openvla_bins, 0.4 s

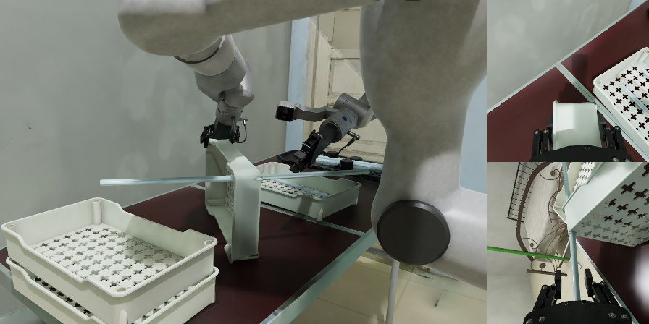R 115 -2 815, -61 48 -63, -15 71 69, 31. L -64 -52 1024, -21 42 88, 97 -3 24, 57. Camera 411, 0 -96 -26

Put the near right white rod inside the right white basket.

129 134 123 128 128 128 114 128 128 128 128 128 128 59
